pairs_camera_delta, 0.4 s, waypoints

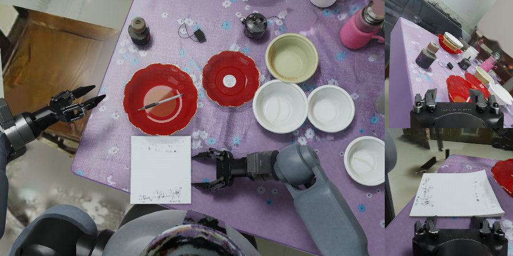R 4 116 1178, -82 11 57, 0 -98 19, 68. L -247 -93 1131, 81 -47 36, 57 44 -69, 63. Camera 1186, 0 -19 -98

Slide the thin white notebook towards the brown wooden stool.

R: position x=-40 y=+0 z=+0 rotation rx=+0.0 ry=+0.4 rz=+2.6 grip=-1 | L: position x=-30 y=+96 z=-29 rotation rx=-13.2 ry=+14.0 rz=-14.7 grip=-9
